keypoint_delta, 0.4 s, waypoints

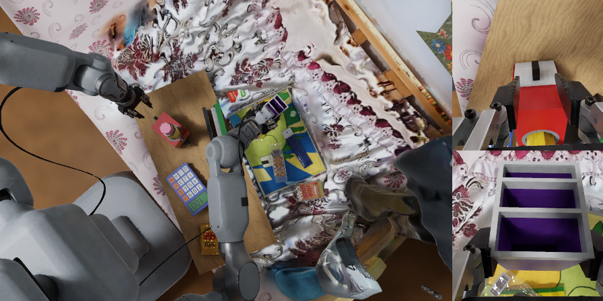R 141 1249 198, 54 68 49, 66 1 -75, 57. L -272 1192 182, 25 95 -19, 63 0 78, 34. Camera 1390, -1 100 5, 100 1 0

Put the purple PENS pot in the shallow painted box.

R509517514526501468472500531 L500500500497500497503500504
